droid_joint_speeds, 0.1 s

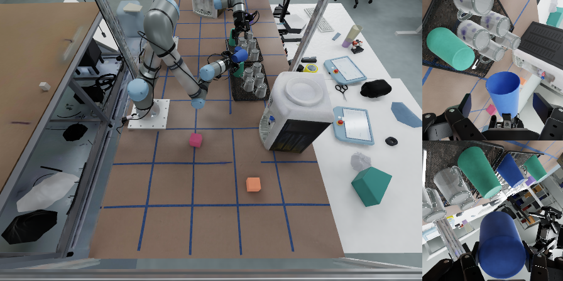R joints 81 -63 129 -219 -34 189, 582 -101 228, 62 74 -26, -55 64 53, 61. L joints -90 -110 -99 -50 38 -42, 621 35 250, 12 -78 -61, 55 -46 70, 87. Camera 432 -1123 1004, -2 48 -88, 100 0 -2

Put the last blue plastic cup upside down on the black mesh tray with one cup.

[0.04, -0.36, -0.16, 1.18, -0.39, -0.49, 0.76, 0.08, 0.12, -0.11, -0.12, -0.01, 0.13, 0.00]
